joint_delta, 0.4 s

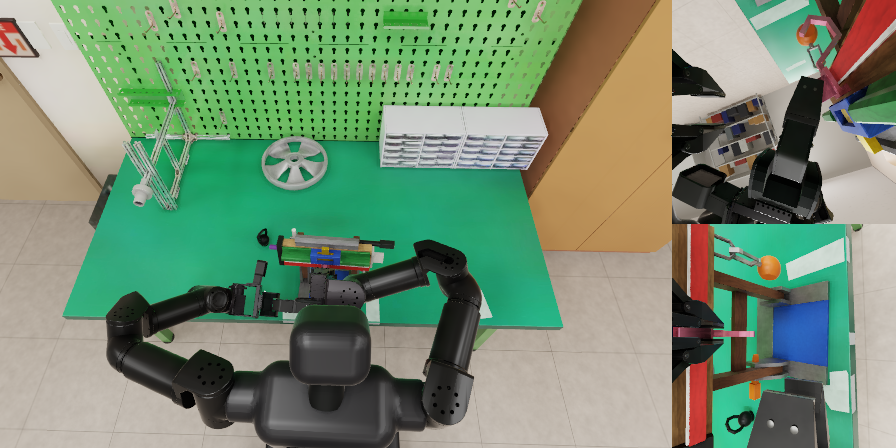R joints -92 -19 109 -122 40 22 84, 416 34 239, 57 -2 -82, 3 100 0, 11. L joints -67 69 -106 -110 114 23 -45, 308 82 228, -3 -100 -5, -36 -4 93, 29. Camera -151 -29 1428, 54 2 -84, 4 -100 0

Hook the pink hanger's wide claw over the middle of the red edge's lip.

R488502510500491506491489 L500500500500500500500501
